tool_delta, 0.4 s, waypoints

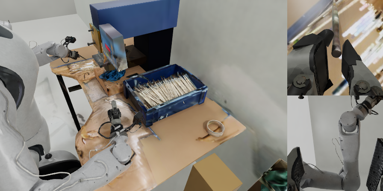R -145 605 619, -22 -24 95, -14 97 22, 63. L -494 660 1215, 23 60 77, 96 0 -28, 7. Camera 751, 0 66 75, 100 0 0

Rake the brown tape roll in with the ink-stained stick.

R499501500500500500501 L487499487500500500493
